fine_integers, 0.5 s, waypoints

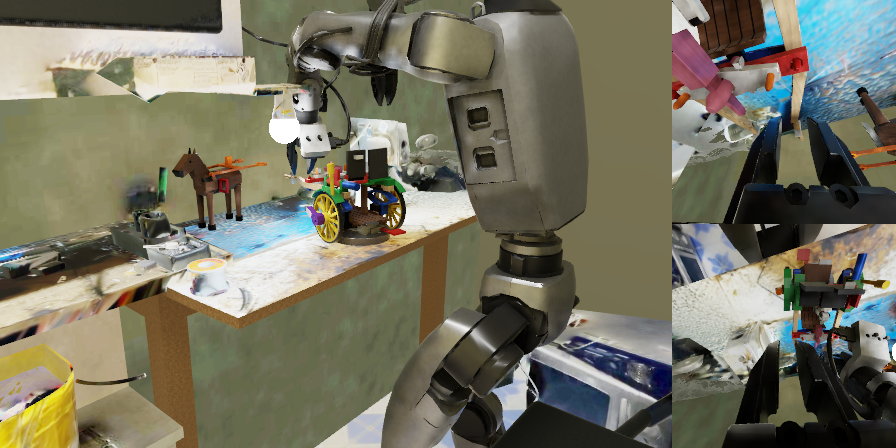R 233 -41 234, -3 -1 -100, 27 96 -2, 14. L 371 31 102, 28 -18 -94, 50 86 -1, 23. Camera -363 749 302, 64 -71 -29, -74 -67 0
23251,-4064,23422,-4200,-30893,273,1372,37077,3124,10229,7324,27203,-1400,2349

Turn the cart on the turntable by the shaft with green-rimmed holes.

23262,-4074,23450,-4194,-30910,277,1372,37271,3090,9641,7331,27182,-1354,2377
